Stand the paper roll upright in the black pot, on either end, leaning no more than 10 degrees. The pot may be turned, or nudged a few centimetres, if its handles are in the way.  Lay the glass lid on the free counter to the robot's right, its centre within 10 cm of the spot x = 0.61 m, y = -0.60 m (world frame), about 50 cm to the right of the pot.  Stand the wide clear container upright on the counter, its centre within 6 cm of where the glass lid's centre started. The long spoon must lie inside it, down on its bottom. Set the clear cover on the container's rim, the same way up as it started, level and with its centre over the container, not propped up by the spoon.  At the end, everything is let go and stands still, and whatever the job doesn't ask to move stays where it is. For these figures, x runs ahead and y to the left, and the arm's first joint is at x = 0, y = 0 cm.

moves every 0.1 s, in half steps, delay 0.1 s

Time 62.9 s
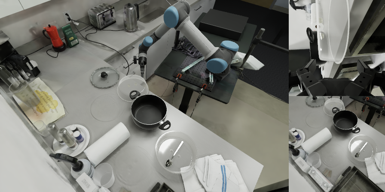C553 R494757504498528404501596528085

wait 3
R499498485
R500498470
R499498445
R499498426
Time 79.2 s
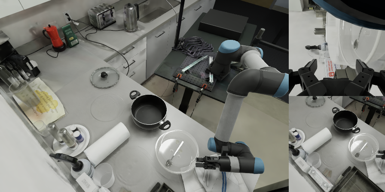C553 R566733317404523512523597497082

R520392478500500500505
R502346495499496498500
R486316509501494496500
R445328543502482487500
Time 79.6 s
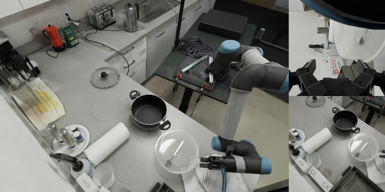C553 R567720315404524512524597497085

R409350571505470479500
R374398599506456470500
R350440616506444464500
R336470628507438461500
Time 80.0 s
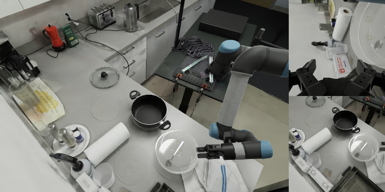C553 R555704324406534500534594503085

R331488632507434459500
R326498631508434459500
R323502628508436459500
R317506624511442460500
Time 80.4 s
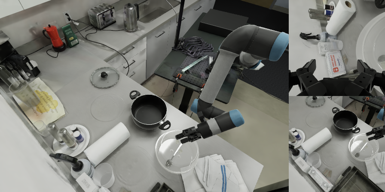C553 R531703341419553475549585519085

R313508619512446462500
R309510612514450463500
R304510605515454465500
R298512599517460466500
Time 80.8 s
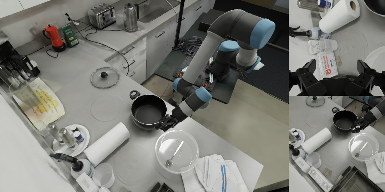C553 R511704353433565464556576534085

R293510592518464468500
R291518586519466470500
R290528584519468470500
R310570575516472473500
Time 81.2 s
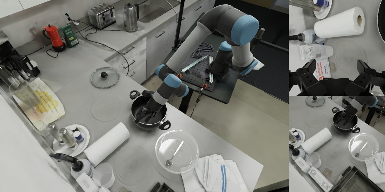C553 R486706364448576460559565548085

R331608568515476477500
R374644552511484483500
R410668539507490489500
R442656527504494494500
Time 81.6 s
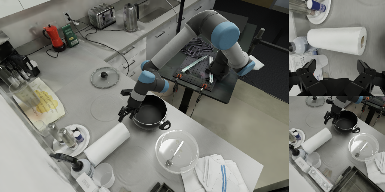C553 R467718371459582461559557557085

R464636517
R480596509
R489562504
R494536502
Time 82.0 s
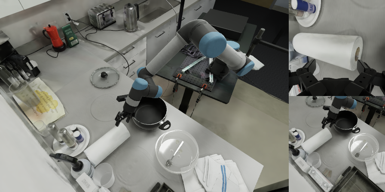C553 R463733373460583461559556558085

R496520501
R498512501
R498508501
R498504501
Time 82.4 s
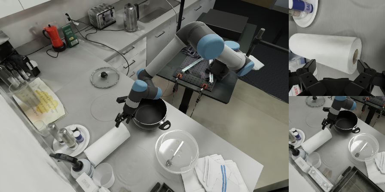C553 R463735373460583461559556558085

hold
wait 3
R495514493
R491530488
R484546480
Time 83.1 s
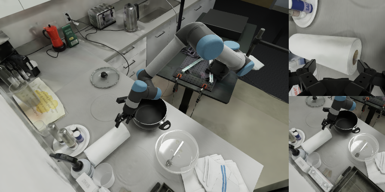C553 R462736373460583461559556558085

R478560474500502500500
R477558472
R478554474
R484540480
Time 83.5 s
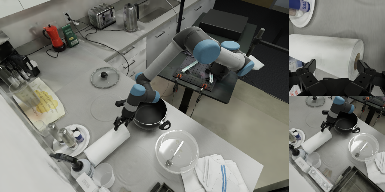C553 R459743370460583461560556558085

R491526486
R497516491
R500508494
R501504496
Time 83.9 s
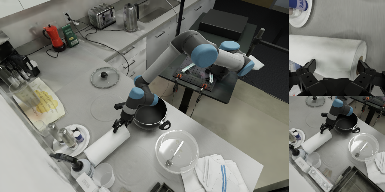C553 R458746369460583461560556558085

hold
hold
hold
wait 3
R501498504500500500460
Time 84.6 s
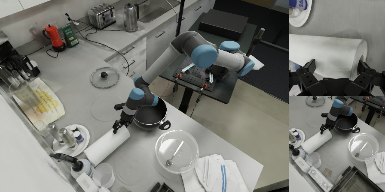C553 R458746369460583461560556558085

R503498503500500500460
R504498505500500500460
R504496505
R507498508499500498460
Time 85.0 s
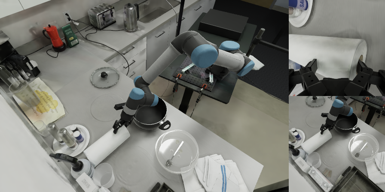C553 R458745369460583461559556558076

R507498508499500498460
R508500510501500497460
R508500510501500497460
R508484510
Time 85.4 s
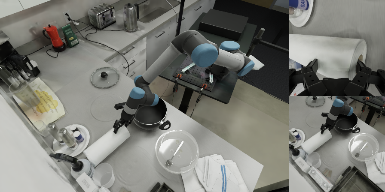C553 R459745369460583461559556557073

R508468510
R510432511
R511398513501500497460
R514364516501500497460
